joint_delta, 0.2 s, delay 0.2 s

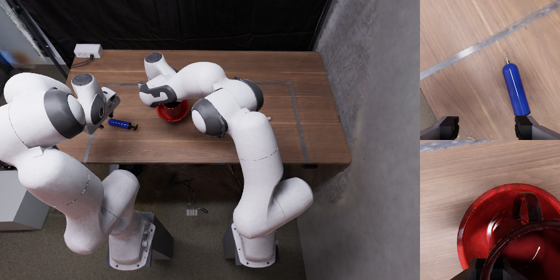R joints 27 44 10 -90 -9 133 95, 572 148 102, -1 0 -100, -16 -99 0, 3. L joints 60 9 -40 -146 19 154 -12, 439 391 140, 3 5 -100, 87 -49 0, 53. Camera -179 -43 1112, 47 -2 -88, -2 -100 2

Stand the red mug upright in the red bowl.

R504531494509496525502497 L500500500500500500500501
